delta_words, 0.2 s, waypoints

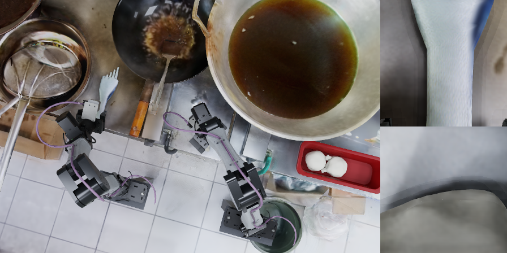R 68 1360 130, 0 100 -1, 71 1 70, 89. L -372 1351 227, 17 74 66, 97 0 -24, 55. Camera 1384, 0 99 12, 100 0 0

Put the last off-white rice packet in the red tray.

R right 0 tipaway 0 open 1 L left 2 up 8 away 7 tipaway 2 tipleft 1 open 1
